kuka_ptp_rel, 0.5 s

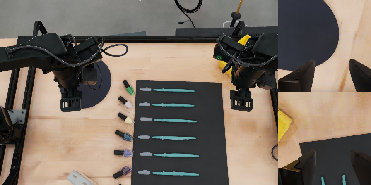R joints -31 84 58 -65 0 158, 125 -262 104, -1 -3 -100, -98 17 1, 40. L joints 30 89 63 -66 0 23, 121 236 108, -2 1 -100, -99 -11 1, 40. Camera -192 23 887, 37 2 -93, 1 -100 -2

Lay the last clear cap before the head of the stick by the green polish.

R: GRIP(40.3)
L: PTP_REL {A1 0.23, A2 -2.18, A3 -2.10, A4 0.10, A5 -0.04, A6 -0.09}
